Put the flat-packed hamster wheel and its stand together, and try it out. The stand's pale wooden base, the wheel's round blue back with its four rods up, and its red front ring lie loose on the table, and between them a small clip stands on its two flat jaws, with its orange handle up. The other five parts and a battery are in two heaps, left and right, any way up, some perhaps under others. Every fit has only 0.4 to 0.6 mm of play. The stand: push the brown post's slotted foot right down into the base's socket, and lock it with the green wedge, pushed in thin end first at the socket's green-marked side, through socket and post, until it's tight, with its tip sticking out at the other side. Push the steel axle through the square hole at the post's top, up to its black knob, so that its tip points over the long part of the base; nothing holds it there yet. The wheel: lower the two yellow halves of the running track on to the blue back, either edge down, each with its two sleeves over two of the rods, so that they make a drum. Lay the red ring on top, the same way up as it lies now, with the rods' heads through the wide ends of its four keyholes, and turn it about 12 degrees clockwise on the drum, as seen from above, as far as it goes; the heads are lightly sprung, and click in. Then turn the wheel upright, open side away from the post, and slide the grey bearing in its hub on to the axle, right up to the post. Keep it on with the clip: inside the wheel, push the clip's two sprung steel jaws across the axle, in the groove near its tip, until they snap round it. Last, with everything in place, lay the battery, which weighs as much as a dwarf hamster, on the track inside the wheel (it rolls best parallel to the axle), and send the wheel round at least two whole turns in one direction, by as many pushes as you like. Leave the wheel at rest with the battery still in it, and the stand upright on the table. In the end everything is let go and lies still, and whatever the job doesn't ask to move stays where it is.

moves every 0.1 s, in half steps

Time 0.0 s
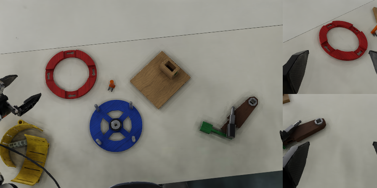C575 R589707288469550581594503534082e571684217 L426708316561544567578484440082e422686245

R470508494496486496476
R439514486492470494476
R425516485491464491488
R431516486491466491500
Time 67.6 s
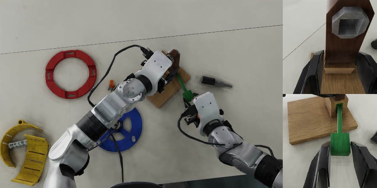C575 R527721311462550578590499544024e574674248 L517713332562548562569503428039e456689270

R496502500500484502490 L494516496
R500502502500478502490 L496516496
R502502504500476500490 L494516496
R502500506498476500490 L494516496
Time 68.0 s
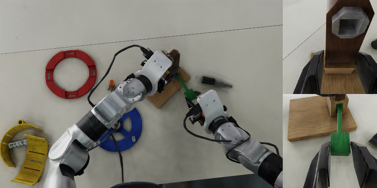C575 R528721312455550574585499553024e575672247 L517713332562548562569503428039e456689270

R502500506498476500490 L496516496
R502500506500478502490 L494514496
R502500508500478502490 L494516496
R501500510500478502490 L496516496
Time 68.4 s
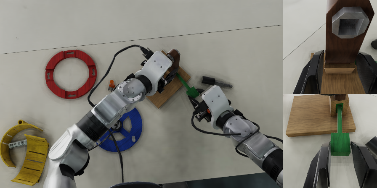C575 R530721313446550568578499563024e574672248 L517713332562548562569503428039e456689270

R501500512500478500490 L494516496
R497498512500480500490 L494516496
R495498514500484502490 L496514496
R489498515500490502490 L494516496
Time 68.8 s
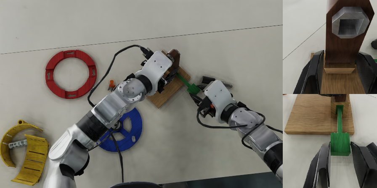C575 R530721315440550562571499570024e574673250 L517713332562548562569503428039e456689270

R485498515 L494516496
R487498509 L496516496
R492498506 L494516496
R494498504 L494516496
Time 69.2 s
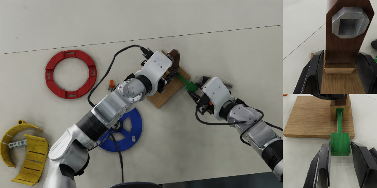C575 R529721317439550561570499571024e573674251 L517713332562548562569503428039e456689270

R494498502 L496516496
R494498502 L494516496
R494498502 L494516496
R496498502 L496514496
R496498500 L496514496
R496498500 L494516496
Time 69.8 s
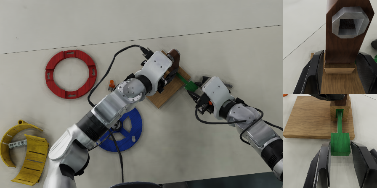C575 R529721317439550561570499571024e573674252 L517713332562548562569503428039e456689270

L494516496
L496516496
L494516496
L494516496
R489500509 L496516494
R481500519500500498490 L494516496
R476502525 L494516496
R476502527 L494516496
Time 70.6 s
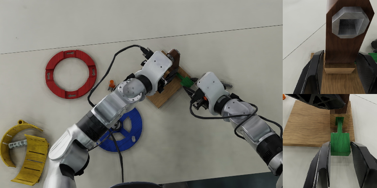C575 R525721321439551561570498571024e571675255 L517713332562548562569503428039e456689270

R479500523 L494516496
R483498521498500498490 L496516494
R485494517 L496516494
R483492517 L496516494494500502490
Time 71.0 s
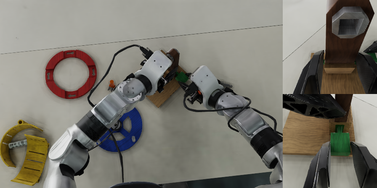C575 R523721324440553560570498571024e569676258 L516713333562548563570503429039e456689270

R487492513 L496516494494500502490
R489492509 L496518492494500504490
R494492506 L496518492494500504490
R494492506 L496518492494502504490
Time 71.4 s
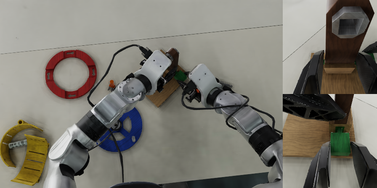C575 R522721324440553560570498571024e569677259 L516713333561548563570503429039e456689270

R494492506 L498518492494502502490
R494492506 L496518492494500504490
R494492504 L496516492494500504490
R496492504 L498516492494502504490
R496492504 L499518490494502502490
R496492502 L496518492494502504490
R498494502 L498516492494500504490
R498494502 L496518492494500504490
R498494502 L496518492494500504490
R498494502 L499518490494502504490
R498494502 L499518490494502504490
R498494502 L499518490494502502490
R498496502 L498518492494502504490
R498496502 L498516492494502504490
R498496502 L496518492494500504490
R498496502 L498516492494502504490
R498496502 L496516492494500504490
R498496502 L496518492494500504490
R498496502 L498516492494502504490
L499518490494502504490
L496518492494502504490
L498518492494502504490
L498518492494500504490
R494494506500502500490 L498516492494502504490
R487492509498504500490 L498516492494502504490
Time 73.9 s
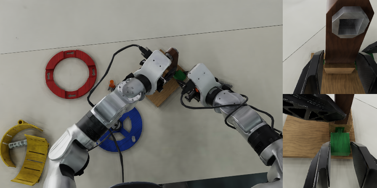C575 R521721325441554560571498571024e568677259 L516713333561548564571504430039e456689270

R491492511498498500490 L499518490494502504490
R497492512498490500490 L499518490494502504490
R498492508500496502490 L503518488494502504490
R498492504502506500490 L503518486494504502490
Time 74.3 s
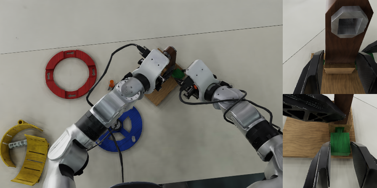C575 R521721326440555558569500572024e567677261 L514713334559548565572504431039e456689270

R498492502504506500490 L505518486492504502490
R500492504502500502490 L505518486494504502490
R502492504 L505518486492504504490
R502492504 L505518486494504502490
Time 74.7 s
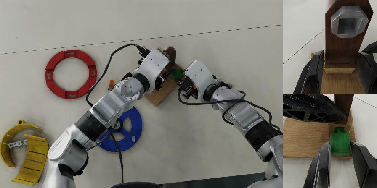C575 R520721326441556558570500572023e567676261 L514713334560548565572504431039e455689270

R500492504 L505518484492504504490
R500492504 L507518486494504502490
R502492504 L505518486492504502490
R502492504 L505518486494504502490
R500494504 L505518484492504502490
R500494504 L505518486494504504490
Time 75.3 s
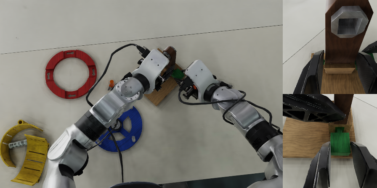C575 R520721326440556558570500572023e567676261 L514713334560547565572504430039e455689270

R500494504 L505518486492504504490
R500494502 L505518486492504504490
R500494502 L505518486492504502490
R500494502 L505518486494504502490
R500496502 L505518486494504502490
R500496502 L505518486494504504490
R500496502 L505518486492504504490
R500496502 L505518486492504504490
R500496502 L505518486492504504490
L505518486494504504490
L505518486494504504490
L505518486494504504490
R494496506502502502490 L505518486492504504490
R487492509500506502490 L505518486492504504490
R489492513500498502490 L505518486494504504490
R493492514500490502490 L505518484494504502490
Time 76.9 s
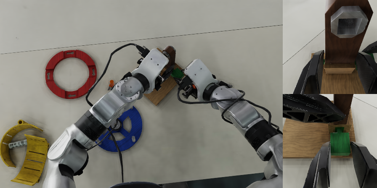C575 R520721326440556557570501572024e567676261 L514713334559548565572505431039e455689270

R493492510502494502490 L507518484492504502490
R494492506504504500490 L511518483492506502490
R494492506504504500490 L511518481492508502490
R496492506 L511518481492508502490
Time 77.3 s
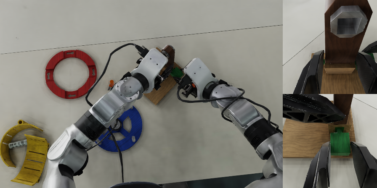C575 R520721327440556557569500572024e566677262 L514713335559547566573505432039e455689270

R496494506 L511518481492508504490
R496492506 L511518481492508504490
R496494506 L511518481492508504490
R496494506 L511518481492508502490
R496494506 L511518481492506502490
R498494504 L513518481492508502490
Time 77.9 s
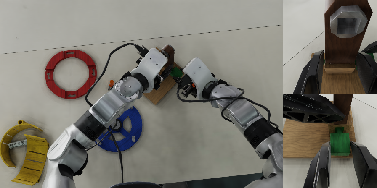C575 R519721327440556557569501572024e566677262 L513713335558547566573505432039e455689270

R498494504 L513518479492508502490
R498494504 L513518479492508502490
R498494504 L513518479492508502490
R498494502 L513518479492508502490
R498496502 L513520479492508502490
R498496502 L513520479492508502490
R498496502 L513518479492508502490
R498496502 L513520479490508501490
L513520479490508501490
L513520479490508501490
L513520479490508503490
L513520479492508504490
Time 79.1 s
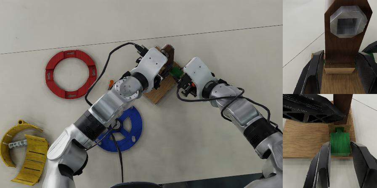C575 R519721327440556557569500572024e566677262 L513713335559547566573505432039e455689270

R500498500502498500520 L513520479490508501490
R500498500502498500520 L513522477490508501490
R508518493492500494515 L513518479492506502490
R500500500500500500500 L530520468490512499490
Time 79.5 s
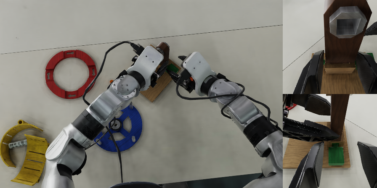C575 R516713331436546561568497573042e566676263 L510713337555548569575507435039e454688270

R500500500 L534520464490516499490
R500506498 L534520464490516499490
R500506498 L534518464490516497490
R511504489 L534520466490516499490
R521502479 L534520466488516499490
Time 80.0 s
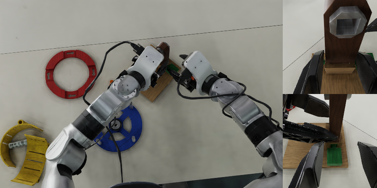C575 R516707333435540565568494573042e566675263 L510713337555547569576508435039e454688270

R528506470 L532518466490518497490
R500500500500500500500 L500500500500500500490
R500500500500500500500 L500500500500500500490
R506514504
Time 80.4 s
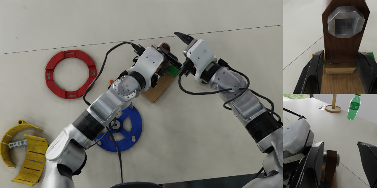C575 R511685336427512568566486574042e566673264 L511713336556547568575507434039e455688270

R512554493485502487500 L510508495
R524610497467508478500 L512510493
R530622498463510476500 L506510494
R536626496461510476500 L504510494
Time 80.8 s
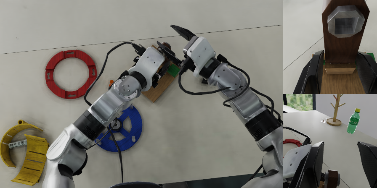C575 R509679336426506566565484574042e566673264 L511713337556547569575507434039e455689270

R532624494461510476500 L504508494
R532624494461510476500 L504508494
R532624494463510476500 L504508494
R528604494469508478500 L504508494
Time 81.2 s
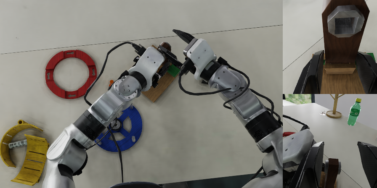C575 R511687336428514568566486574042e566674264 L511713337556547569575507434039e455689270

R520576493475506484500 L504508494
R512550495483504489500 L504508494
R508532496488502493500 L504508494
R504516498494502496500 L504508492
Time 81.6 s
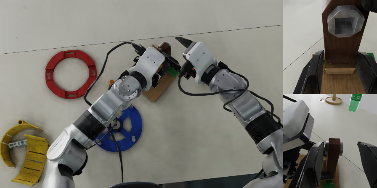C575 R513694336430523567567489574042e566674263 L511713337556546569575507434039e455689270

R504508498 L504508492
R502504500 L504508494
L504508492
L504508494
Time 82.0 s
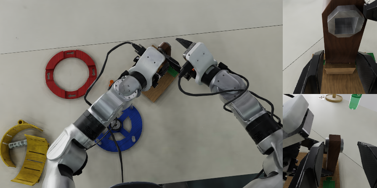C575 R513695335430525567567489573042e566674263 L511713337556546569575508434039e455689270

L504508492
L504508492
L504508492
L504510492
L504510492
L504508492
L504508494
R509496491 L504508494
R517492481 L504510492
R524490473 L504508492
R524486475 L504508494
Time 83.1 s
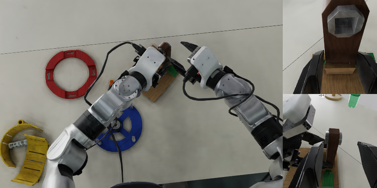C575 R516695332431526568567487573042e569672260 L511713337556546569575508434039e455689270

R536490472496488492500 L504508492
R546496469491480479500 L504510494
R552508475488472465500 L505508490496506502490
R549518481485470457500 L505508488496510502490
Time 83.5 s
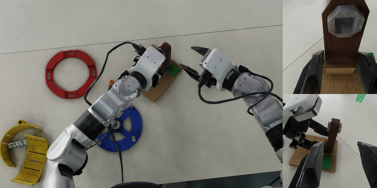C575 R522693327426538556554482583042e571666258 L511713337556546569575508434039e455688270

R553530485479470453500 L507508482496516502490
R561534488477474451500 L507508480496520500490
R565536488471478450500 L507508478498522500490
R563538484467482450500 L507506476498522502490
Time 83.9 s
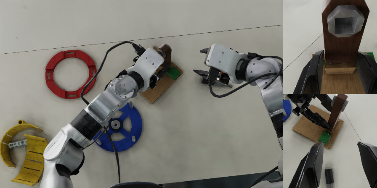C575 R530696326432564536531480593042e568662262 L512713335562546563568507427039e453688270

R565536484463490452500 L507508476498522502490
R567538482461494452500 L505508478496520502490
R561532484463498456500 L505508482496516502490
R557530485466500460500 L503508486496514502490
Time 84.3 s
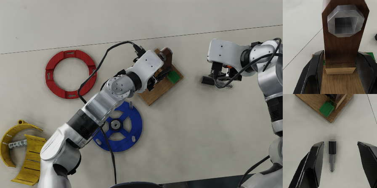C575 R539700324451586518521492597042e564659268 L512713333568546557562507422039e452688270

R545524489474502470500 L503506488496510502490
R537518490479502479500 L501506490496506502490
R522510493489502487500 L500506492
R514506495494502494500 L500506492
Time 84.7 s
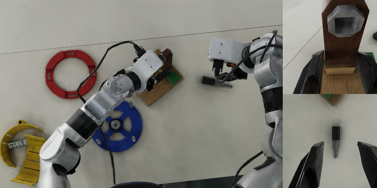C575 R543702323462592509521499598042e560659271 L513713332569546556560507420039e451687270

R506504496 L500508492
R506502498 L500506494
R506502498 L500506496
R506502498 L500506496
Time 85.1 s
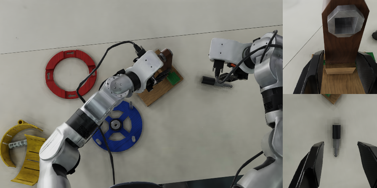C575 R544703322462592509521500598042e560659271 L513713332569546555559507420039e451687270

L500506496
L500506496
L500506496
L502504496
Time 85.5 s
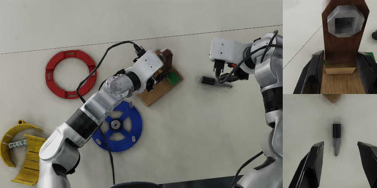C575 R544703322463592508522500598042e560659271 L513713332569547555559507420039e451687270

L500504498
L500506498
L500506498
L502504498
R498524500 L502504498
R498550500 L500504498
R500560500 L500504498
R500554500 L500506498
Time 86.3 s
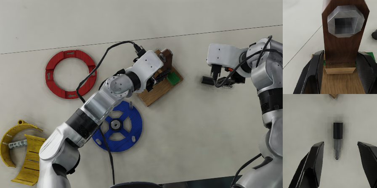C575 R544710322463593508521500598042e560662272 L513713332569547555559507420039e451687270

R500538502 L500506498
R500528500 L500504498
R500516500 L502504498
R500510498 L502506498
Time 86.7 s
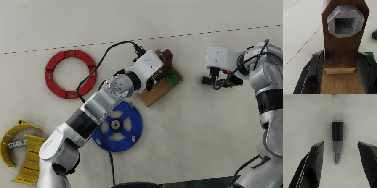C575 R544714322463593508521500598042e560664272 L513713332569547555559507420039e451687270

R500506498 L500506498
R500506498 L500504498
R500504498 L502506498
R500504498 L502506498
R500504498 L500506498
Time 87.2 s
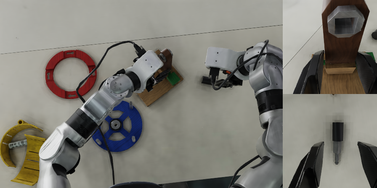C575 R544715322463593508521500598042e560665272 L513713332569547555559507419039e451687270

L500504498
L502504498
L502504498
L500506498
L500504498
L500504498
R492522500500502498500 L502506498
R484542501 L502506498
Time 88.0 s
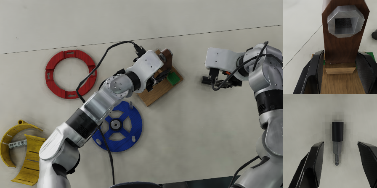C575 R544717322463593509523500597042e559666272 L513713332569547555559507419039e451687270

R482548501 L500506498
R482542503500502500500 L500504498
R488534505 L502504498
R492530506 L502504498
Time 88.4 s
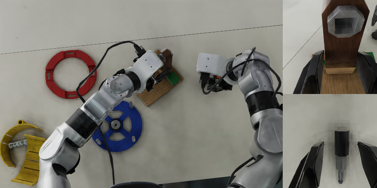C575 R541725322463593508523500597042e558669273 L513713332569547555559507419039e451687270

R496520504 L500506498
R498514502 L500504498
R500506500 L502504498
L502506498
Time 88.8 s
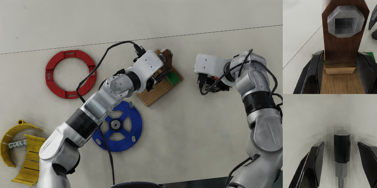C575 R540727323463593509523500597042e556671273 L513713332569547555559507419039e451687270

R502500500500498498460 L500506498
R502500500500500498460 L502504498
R502500500500498500472 L502504498
R502500500500500500481 L500506498
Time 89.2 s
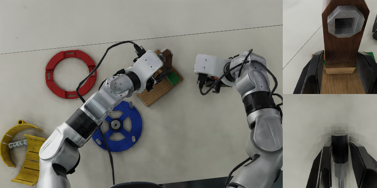C575 R540728323463593509523500597020e556671273 L513713332569547555559507419039e451687270

R502500500500500498481 L502506498
R500500500498500500481 L502504498
L500506498
L500506498
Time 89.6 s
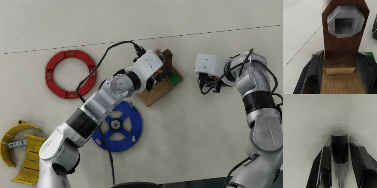C575 R540728323463593508524501597020e556671274 L513713332569547555559507419039e451687270

L502504498
L502504498
L500506498
L500506498
L502506498
L502504498
L500506498
L502506498
L502504498
L500504498
L502506498
L502506496500500500516
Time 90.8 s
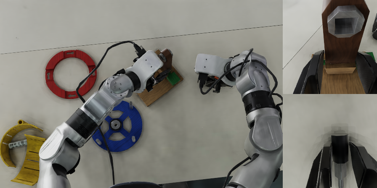C575 R540728323463593508523501597020e556671274 L512713332569547555559507419039e451687270

L502506496498500500516
L502504496498500500513
L508482506506500494500
L506482508506500494500
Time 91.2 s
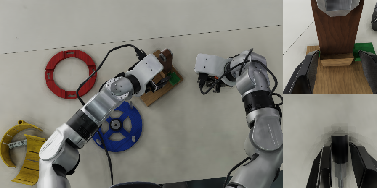C575 R540728323463593508523501597020e556671274 L512718330568551552558506418053e451688270

L506482508506498494500
L506482506506498494500
L504484506504498496500
L506484504
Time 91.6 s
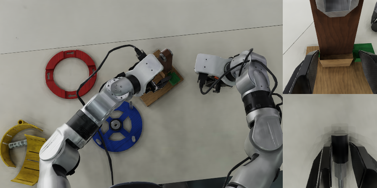C575 R540728323463593508523501597020e556671274 L512717330569551552558506419053e451688270

L506486504
L504488504
L502490504
L502492504
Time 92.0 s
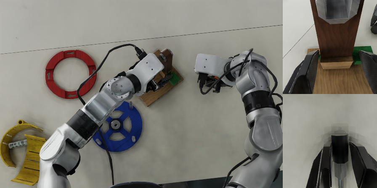C575 R540728323463593508523501597020e556671274 L513716330569550553558506419053e451688270

L502496502
hold
hold
hold
R500486500502502500490 L494494496
